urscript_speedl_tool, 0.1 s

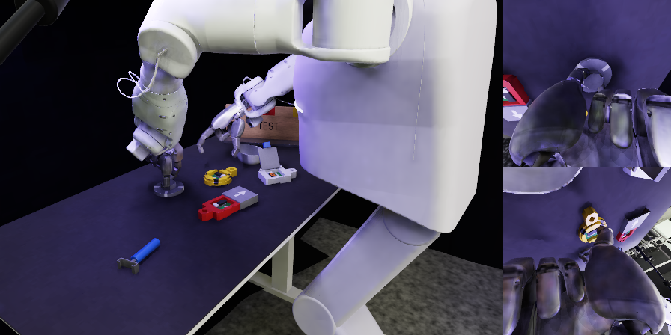R -100 437 1123, -9 94 -33, 96 -1 -27, 94, tips -57 -45 199, -58 -152 199, -21 -78 99, -1 -80 94, 19 -83 88. L -242 473 978, -26 97 0, 0 0 100, 37, tips -33 80 200, -33 129 201, -12 79 104, 7 80 96, 27 82 87. Camera 498, 0 40 92, 100 0 0

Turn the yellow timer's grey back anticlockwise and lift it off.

speedl(in_tool([-0.004, 0.001, 0.008, 0.02, 0.01, -0.03]), a=5) # right
rq_move(0) # right
set_thumb([0.000, 0.000, 0.000]) # right
set_index([0.000, 0.000, 0.000]) # right
set_middle([0.000, 0.000, 0.000]) # right
set_ring([0.000, 0.000, 0.000]) # right
set_little([0.000, 0.000, 0.000]) # right
speedl(in_tool([-0.004, 0.003, -0.005, -0.03, -0.03, 0.02]), a=5) # left
rq_move(125) # left
set_thumb([0.000, 0.000, 0.000]) # left
set_index([0.000, 0.000, 0.000]) # left
set_middle([0.000, 0.000, 0.000]) # left
set_ring([0.000, 0.000, 0.000]) # left
set_little([0.000, 0.000, 0.000]) # left
